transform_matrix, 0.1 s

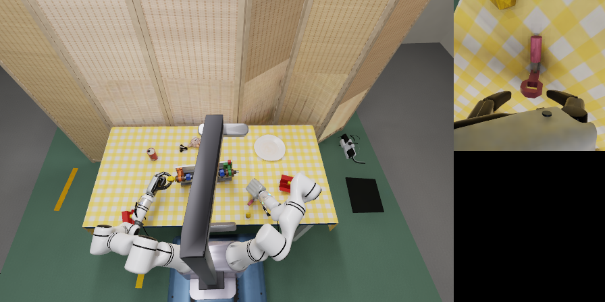R 356 -249 63, 5 -30 -95, 72 67 -17, 49, tips -7 66 135, -6 134 142, -14 89 85, -32 88 81, -51 93 79. L 405 216 192, 13 -96 25, 99 14 3, 25, tips 13 72 133, 16 121 140, 20 86 84, 37 87 77, 56 94 73. Camera -163 -44 1365, 53 -3 -85, -5 -100 1
right matrix: -0.688 0.724 0.045 0.356 0.683 0.668 -0.296 -0.249 -0.245 -0.173 -0.954 0.063; gripper: 0.049; thumb: -0.007 0.066 0.135; index: -0.006 0.134 0.142; middle: -0.014 0.089 0.085; ring: -0.032 0.088 0.081; little: -0.051 0.093 0.079
left matrix: 0.067 0.989 0.129 0.405 -0.243 0.142 -0.960 0.216 -0.968 0.033 0.250 0.192; gripper: 0.025; thumb: 0.013 0.072 0.133; index: 0.016 0.121 0.140; middle: 0.020 0.086 0.084; ring: 0.037 0.087 0.077; little: 0.056 0.094 0.073

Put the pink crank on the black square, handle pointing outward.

right matrix: -0.686 0.726 0.048 0.356 0.684 0.667 -0.295 -0.249 -0.247 -0.169 -0.954 0.059; gripper: 0.052
left matrix: 0.066 0.989 0.130 0.405 -0.244 0.143 -0.959 0.216 -0.968 0.032 0.251 0.192; gripper: 0.000; index: 0.016 0.120 0.140
